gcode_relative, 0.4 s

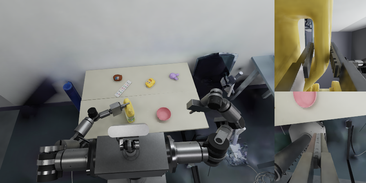R 310 -426 345, 5 23 -97, -12 -97 -23, 0. L 482 31 205, 37 -93 -2, 0 -2 100, 19. Camera -162 -32 1417, 53 -1 -85, -6 -100 -2

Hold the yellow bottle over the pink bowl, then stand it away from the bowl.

T2 G91 G1 X-1.1 Y4.0 Z0.5 A0.0 B0.1 C15.9 S0.0
